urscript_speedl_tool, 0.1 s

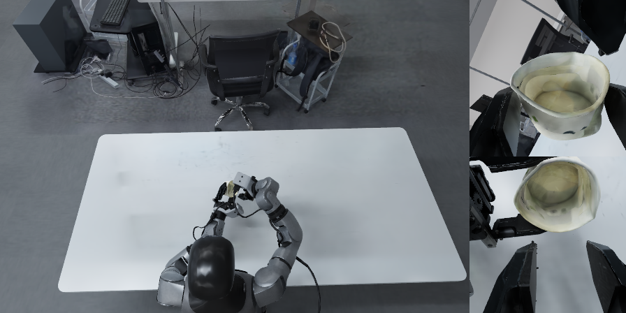R 20 1015 471, -51 81 28, 40 -7 91, 39. L -29 1029 488, 32 -6 95, 49 86 -11, 64. Camera 1196, -1 85 53, 100 1 0

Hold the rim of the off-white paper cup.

speedl(in_tool([-0.004, 0.008, -0.020, 0.06, 0.53, 0.36]), a=5) # right
rq_move(189) # right
speedl(in_tool([0.000, 0.000, 0.000, 0.00, 0.00, 0.00]), a=5) # left
rq_move(60) # left
